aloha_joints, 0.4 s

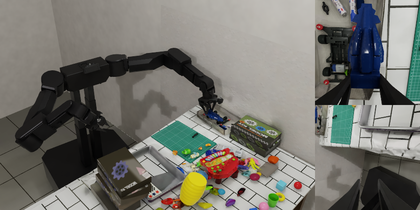R joints -69 39 50 -122 -107 -62 65, 515 -81 156, 22 64 -74, 28 -77 -58, 29. L joints 97 -65 -102 67 97 10 -73, 618 531 81, 22 1 -98, 15 -99 2, 43. Torso joints 160. Base. Camera 1784 -619 1225, -68 46 -56, 56 83 0
[1.688, -1.130, -1.777, 1.169, 1.687, 0.175, -1.277, 0.43, -1.196, 0.681, 0.872, -2.137, -1.872, -1.083, 1.131, 0.29, 0.160, 0.000, 0.000, 0.000]

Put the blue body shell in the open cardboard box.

[1.679, -1.136, -1.779, 1.071, 1.687, 0.098, -1.269, 0.37, -1.196, 0.681, 0.872, -2.137, -1.872, -1.083, 1.131, 0.30, 0.160, 0.000, 0.000, 0.000]
